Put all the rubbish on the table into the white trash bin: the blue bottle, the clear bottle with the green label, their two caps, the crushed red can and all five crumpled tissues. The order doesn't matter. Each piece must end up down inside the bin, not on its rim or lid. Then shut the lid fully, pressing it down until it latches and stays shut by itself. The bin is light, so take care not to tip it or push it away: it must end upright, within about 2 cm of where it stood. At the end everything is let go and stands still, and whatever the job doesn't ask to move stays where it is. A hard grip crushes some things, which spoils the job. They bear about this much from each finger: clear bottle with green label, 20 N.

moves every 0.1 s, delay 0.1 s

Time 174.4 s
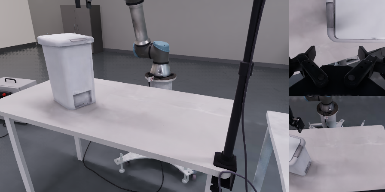C523 R431508507500600500572500431087

hold
hold
hold
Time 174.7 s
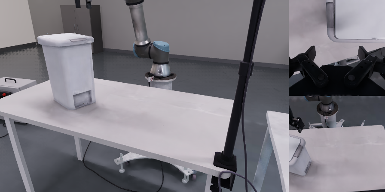C523 R431508507500600500572500431087

done
